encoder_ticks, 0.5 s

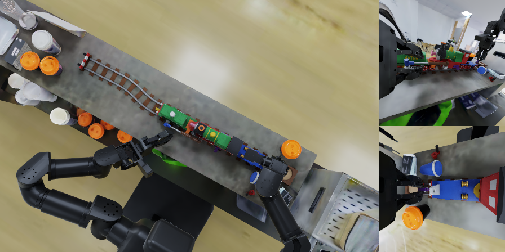R joints -108 -42 111 -102 -3 53 82, 517 -270 77, 6 -24 -97, 99 10 4, 10. L joints -43 104 -73 -151 3 19 9, 400 206 91, 77 -47 -42, -50 -4 -87, 24. Camera 389 102 1438, 6 4 -100, 52 -85 0
822,1567,3311,890,2010,2649,2979,10,1563,3235,1219,329,2083,2269,2153,24

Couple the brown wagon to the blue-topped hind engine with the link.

817,1554,3317,876,2019,2607,2969,0,1563,3235,1219,329,2083,2269,2153,24
